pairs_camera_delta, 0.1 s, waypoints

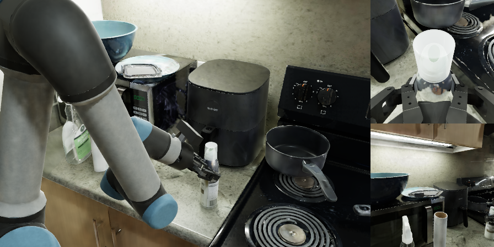R 70 133 977, 68 40 61, 45 43 -78, 49. Camera 648, 0 -88 -48

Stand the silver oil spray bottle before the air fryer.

position x=-7 y=-19 z=-12 rotation rx=+0.1 ry=+0.2 rz=+0.0 grip=-40
